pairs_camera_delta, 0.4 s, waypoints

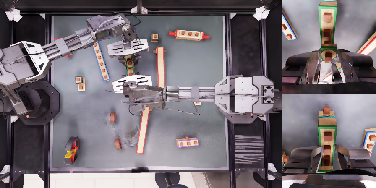R -46 -77 773, -12 -32 94, -98 18 -6, 20. L -45 -127 747, 3 41 91, 98 -18 4, 30. Camera 846, 1 -4 -100

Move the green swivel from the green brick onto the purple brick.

R: position x=+5 y=+8 z=+6 rotation rx=-1.2 ry=+3.2 rz=-0.1 grip=-20 | L: position x=+1 y=-7 z=-14 rotation rx=+0.7 ry=+1.5 rz=-0.2 grip=-30
